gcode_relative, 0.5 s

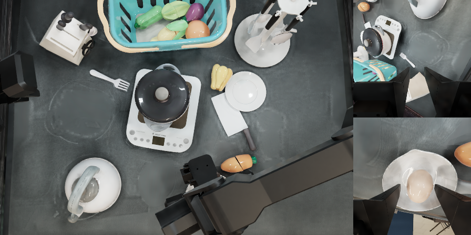R -215 -61 32, -15 -3 -99, 28 -96 -1, 59. L 11 270 183, 2 -42 -91, -17 89 -42, 25. Camera -110 9 706, 12 -1 -99, -6 -100 0

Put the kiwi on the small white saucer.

T1 G91 G1 X0.3 Y-1.0 Z26.2 A-0.1 B0.0 C-0.1 S67.7
T2 G91 G1 X0.0 Y0.0 Z0.0 A0.0 B0.0 C0.0 S25.1
